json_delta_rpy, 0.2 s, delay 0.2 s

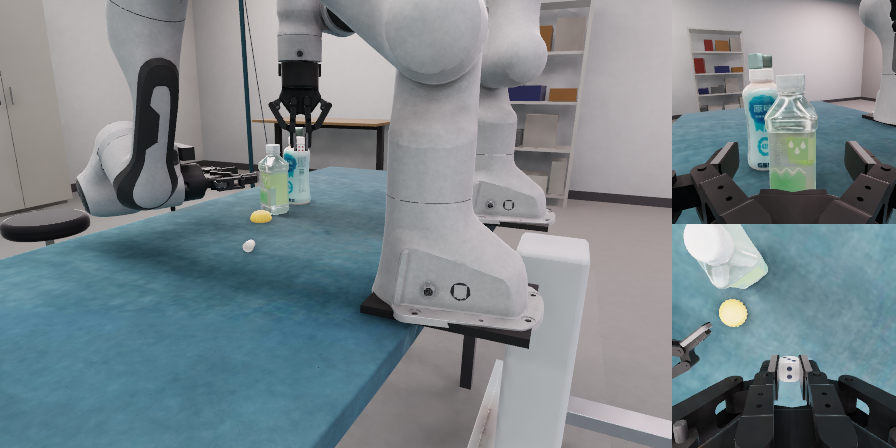R 343 -11 178, 1 1 -100, -86 -51 -1, 16. L 482 2 99, -41 -91 2, -91 41 -2, 85. Camera -152 842 276, 42 -87 -27, -90 -44 0

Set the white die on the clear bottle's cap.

{"right": {"position": {"x": 23.0, "y": -6.7, "z": 11.4}, "rotation": {"roll": -0.1, "pitch": 0.1, "yaw": -4.6}, "grip": 0.00}, "left": {"position": {"x": 1.9, "y": 4.7, "z": 0.9}, "rotation": {"roll": 0.2, "pitch": 0.1, "yaw": 0.2}}}
